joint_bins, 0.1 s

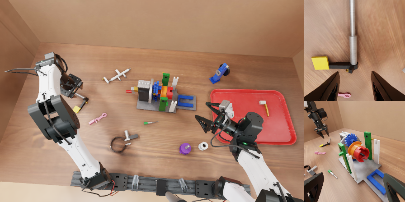R joints -10 71 24 25 -63 -9, 305 -151 186, 57 80 -17, 78 -59 -19, 86. L joints 27 129 111 -71 4 -37, 398 449 77, 6 -7 -100, 91 -41 9, 46. Camera 36 57 868, 40 1 -92, 7 -100 2

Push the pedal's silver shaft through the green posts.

127 126 126 129 128 124 232 128 128 128 128 128 128 122
